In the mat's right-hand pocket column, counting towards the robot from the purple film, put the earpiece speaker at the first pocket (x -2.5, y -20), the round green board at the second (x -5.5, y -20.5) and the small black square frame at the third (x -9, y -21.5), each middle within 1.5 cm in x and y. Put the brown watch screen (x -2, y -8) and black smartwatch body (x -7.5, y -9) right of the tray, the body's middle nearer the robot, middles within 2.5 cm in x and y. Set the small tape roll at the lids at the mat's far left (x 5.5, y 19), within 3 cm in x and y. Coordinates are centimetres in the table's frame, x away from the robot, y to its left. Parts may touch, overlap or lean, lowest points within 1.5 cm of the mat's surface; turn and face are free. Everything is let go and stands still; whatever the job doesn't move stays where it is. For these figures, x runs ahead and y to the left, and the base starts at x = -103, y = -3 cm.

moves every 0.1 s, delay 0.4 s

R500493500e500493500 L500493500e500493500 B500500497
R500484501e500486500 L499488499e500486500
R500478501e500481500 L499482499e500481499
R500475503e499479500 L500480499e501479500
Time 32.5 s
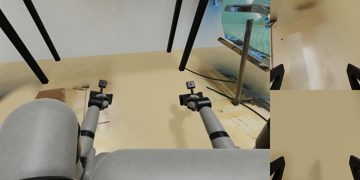C545 R590656389514565574597478501089e579603272 L446655389486565575597522499089e457603271

R501476501e499476500 L499480499e501476500
R501474502e500477500 L499479499e500477500
R501473502e500477500 L499480499e500477500
R501474502e500478500 L499480499e500478500
R501474502e500477500 L499479499e500478500
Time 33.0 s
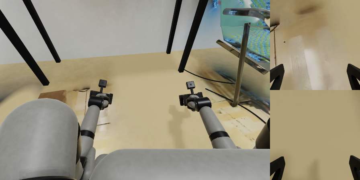C546 R588657383515566574598478500089e575604266 L444655385487565575598522497089e453604267

R500475502e499478500 L499479499e500478500
R501474502e499478500 L499479499e500478500
R501474502e500478500 L499480499e500478500
R501475502e500478500 L499479500e500478500
R501475502e500478500 L499479500e500477500
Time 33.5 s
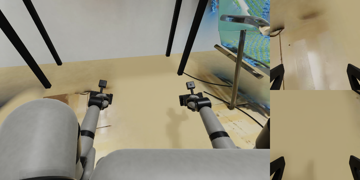C545 R587655385514566574598478501089e575602268 L443653386487565575598522498089e453602268

R501474502e499477500 L499479499e500477500
R501474502e500477500 L499479499e500477499
R501474502e500478500 L499479499e500478500
R501474502e500478500 L499479499e500478500
R501474502e499478500 L499479499e500478500
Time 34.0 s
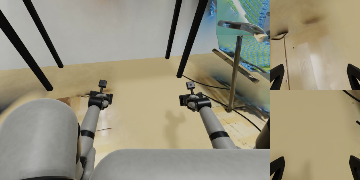C545 R588655383516566573597478499089e574602267 L445653387488565575598522496089e452602269

R501475502e499478500 L499480499e500478500
R501475502e500478500 L499480499e500478500
R500474502e500478500 L499478500e500478500
R501474502e500478500 L499478500e500477500
R501474502e500477500 L499478500e500477500
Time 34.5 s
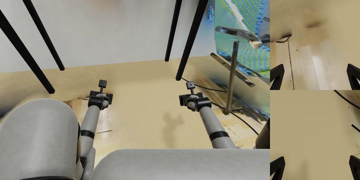C545 R589654385515566574597478500089e576601268 L445652387488565575598522497089e454601269

R501475502e500477500 L499478500e500477500
R501474502e500478500 L499479500e500478500
R500474502e499478500 L499479499e500478500
R500474502e499478500 L499479499e500478500
R501475502e500477500 L499478500e500477500
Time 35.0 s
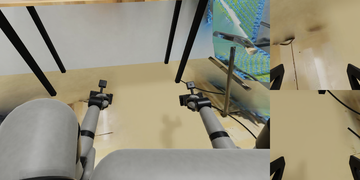C545 R589651385515566574597478500089e577598268 L445649387487565575598522498089e455599269

R501475502e500477500 L499478500e500477500
R501474502e500478500 L500479500e500478500
R501474502e500478500 L499479500e500478500
R501474502e499478500 L499479500e500478500
R501475502e499478500 L499478499e500478499
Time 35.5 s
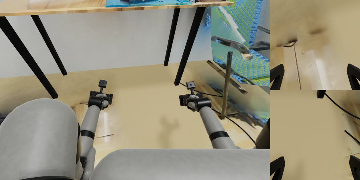C545 R586657387515566574597478501089e574604270 L442655388487565575598522498089e452604270

R501475502e500477500 L500478499e500478499
R500475502e500477500 L500478500e500477500
R501474502e500477500 L499478500e500477500
R501474502e500478500 L499477500e500477500
R501474502e500478500 L499478500e500478500
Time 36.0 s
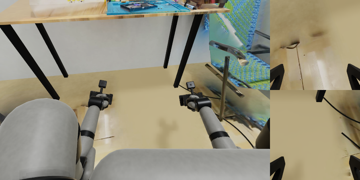C545 R588656384515566574597478500089e575603267 L444654386487565575598522497089e454603268

R500474502e499478500 L500477500e500478500
R501474502e499478500 L500477500e500478500
R501475502e500477500 L499478500e500477500
R501475502e500477500 L499478500e500477500
R501474502e500478500 L500477500e500478500
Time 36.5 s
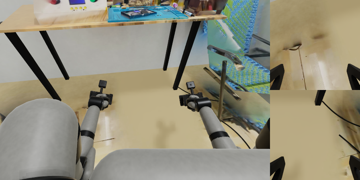C545 R585654389515566574597478500089e572600272 L441652391487565575598522498089e450601273

R501474502e500478500 L500478500e500478500
R501474502e500478500 L499478500e500478500
R501475502e499478500 L499477500e500477500
R501475502e499478500 L499477500e500477500
R500475502e500477500 L499478500e500477500
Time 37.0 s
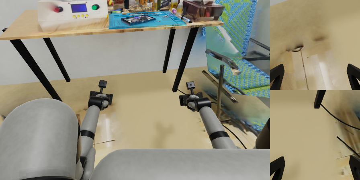C545 R588657388515566574597478500089e575604272 L444655390487565575598522497089e453604272

R499475502e500478500 L500478500e500478500
R500474502e500478500 L500478500e500478500
R501475502e500478500 L499478500e500478500
R501475502e500477500 L499478500e500477500
R501475501e500477500 L500477500e500477500
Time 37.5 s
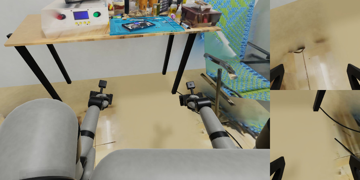C545 R594652382516566574597478499089e581599265 L450650385488565575598522497089e459599267

R501474502e500477500 L500478500e500477500
R501475502e500477500 L500478500e500478500
R501475502e500478500 L500478500e500478500
R501480502e500484500 L500484500e500484500
R501487502e500490500 L499491500e500491500
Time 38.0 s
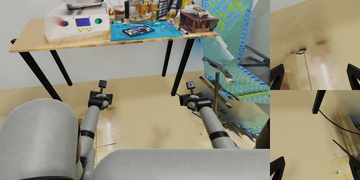C546 R589654386515566574597478500089e577602269 L445652387487565575598522498089e455602269

R500494501e499496500 L500497499e500496500
R500496501e499497500 Le500497500
R501497501e499498500 Le501498500
R501496502e499498500 L499498500e501498500
R500497501 L499498500
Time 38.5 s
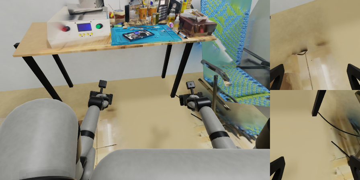C546 R590655384515566574597478500089e578603266 L446654384487565575598522498089e456603267

R500497501 L500498500
R501497501 L500498500
R501497501
R500497501
R500497501
R501497501
R501497501
R501497501
R500497501
R500497501
R500498501
hold
R501492500e500492500 L500492500e500492500
R501485500e500485500 L500485500e500485500
R500479500e500480500 L499479501e500479501
R500478500e500478500 L500477501e500478501
R500477500e500478500 L500477501e500477501
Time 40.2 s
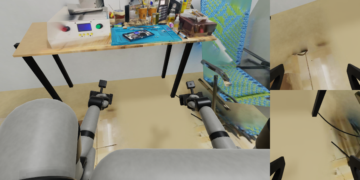C546 R590655384515565574597478500089e578602266 L446653384487565575598522498089e456602267

R501477500e500478500 L500477501e500477500
R501477500e500478500 L500477500e500477500
R501477501e500477500 L500478500e500477500
R501477501e500477500 L500477500e500477500
R501477500e500478500 L500477501e500477500
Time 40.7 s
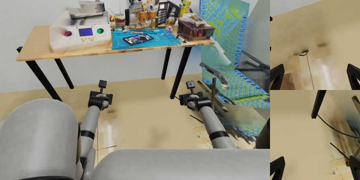C544 R589648387516565574597478498089e574596270 L445647390488565575597522496089e453596272

R501477500e500478500 L500477501e500477501
R501478500e500478500 L500477501e500477500
R501477500e500478500 L500478500e500477500
R501478500e500478500 L500478500e500477500
R501478500e500478500 L500478500e500477500
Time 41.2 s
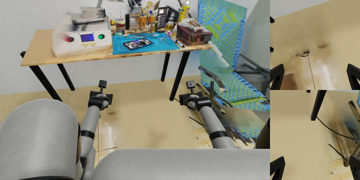C545 R590652386516565574597478499089e577600269 L447652388488565575597522497089e455601270

R501478500e500478500 L500478500e500477500
R501477500e500478500 L500478500e500477500
R501477500e500478500 L500477500e500477500
R501478500e500478500 L500477500e500477500
R500478500e500478500 L500478500e500477500
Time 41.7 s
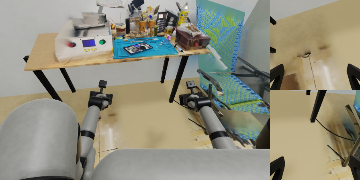C545 R589652388515565574597478500089e577600270 L445651389487565575598522498089e455601271

R501478500e500478500 L500478500e500477500
R500477500e500478500 L500477501e500477500
R500477500e500478500 L500477501e501477500
R500478500e500477500 L500477501e500477500
R500478500e500477500 L500477501e500477500
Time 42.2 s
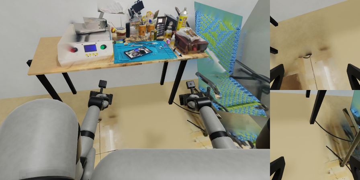C546 R589655382515565574597478500089e576603264 L445654383487565575597522497089e455604265

R500478500e500478500 L500477501e500478500
R500477500e500478500 L500477500e500478500
R500478500e500478500 L500477500e500477500
R500478500e500477500 L500477500e500477500
R500478500e500478500 L500477501e500477500
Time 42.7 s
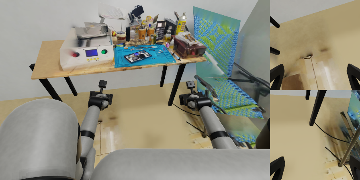C545 R589656388515565574597478500089e577604271 L445655389487565575598522498089e456604271

R500477500e500478500 L500477501e500477500
R500477500e500478500 L500478500e500478500
R501478500e500477500 L500477500e500477500
R500477500e500477500 L500477500e500477500
R500478500e500478500 L500477501e500477500
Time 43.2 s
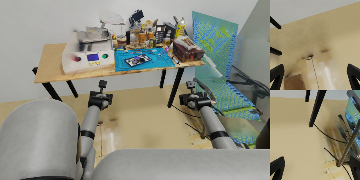C545 R588655384515565574597478500089e575603266 L444654385487565575597522497089e454603267

R500478500e500478500 L500477501e500478500
R500478500e500478500 L500477500e500478500
R500478500e500477500 L500477500e500477500
R500478500e500477500 L500478500e500477500
R500477500e500478500 L500477500e500477500
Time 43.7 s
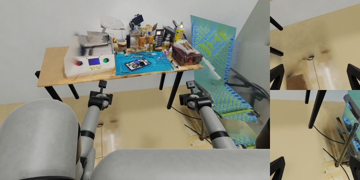C545 R592652384515565574597478500089e580600267 L448651385487565575598522498089e458600267

R500477500e500478500 L500477501e500478500
R500478500e500478500 L500478500e500477500
R500478500e500477500 L500478500e500477500
R501478500e500478500 L500477501e500477500
R500484500e500485500 L500484501e500485500
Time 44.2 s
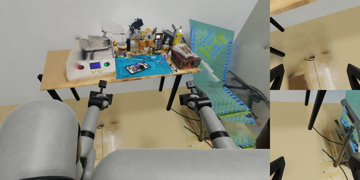C545 R586648384515565574597478501089e574597266 L443648384487565575598522498089e453597266

R500491500e500492500 L500491501e500492500
R500497500e500497500 L500496500e500497500
Re500498500 L500498500e500498500
Re500499500 Le500499500
hold
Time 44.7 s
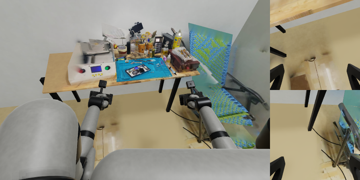C545 R588654385515565574597478500089e575602268 L444653387487565575597522497089e453603269

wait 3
R500498497499497499500 L504498499
R500497494498495498500 L508497497500501499500
R500494487495487495500 L519495493499503499500
R497496478491481493500 L529496488498504498500
R500494471489476489500 L541495482497506497500
R503491469488474487500 L544494479497506497500
R502490468487473487500 L549493478497506497500e514508483
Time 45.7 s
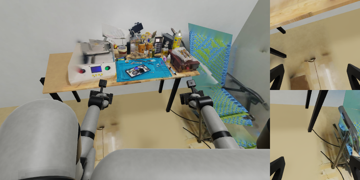C545 R587652385512565575597476505089e578601266 L445652386488565575598522497089e453603268

R503490468488473487500 L549493477497506497500e516508484
R503489469488472487500 L552492478497507496500
R503486471489472487500 L554491479497507496500
R503484472489472488500 L551490479497506497500
R502486472489472488500 L550490479497506497500
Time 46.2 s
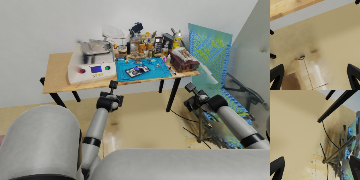C545 R585648371494578562580467550089e599590259 L465648378498568573598518486089e456606261

R503487471488471488500 L549490479498506497500
R502486471488471488500 L549490480498506497500e522504491
R502484472489472488500 L550489479497506497500e524503492
R502485471489472488500 L552489479497506495500
R502486470489472488500 L551488480498507496500
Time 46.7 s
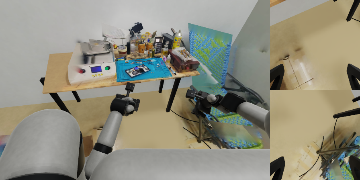C545 R585643356485591539540469586089e615568258 L491644367511572569596510473089e462608257

R502486471489472488500 L547489480498506497500
R501487474490475489500 L539490484498505497500e522500496
R501489477491478491500 L532492487498504498500e522499495
R501493483494485494500 L523494491498502498500
R501495489496491496500 L518495493499502498500
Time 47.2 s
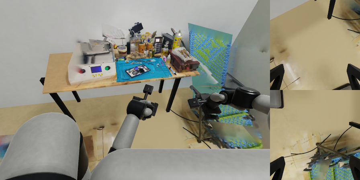C545 R584637342490599513488486598089e620551259 L516640357523574564592504462089e471610255

R501497494497496498500 L507499497
R500498497 L503501497
L502501498
L501499499
hold
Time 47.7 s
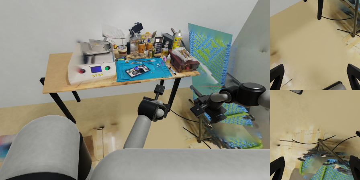C545 R584633334499600501461499592089e621544259 L528636352529574561590500457089e478610253

L501499499
L501500498
hold
L501499499
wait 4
B505500502
B510499503
B515499504
B518499504
B519498505
B520498505
B520498505
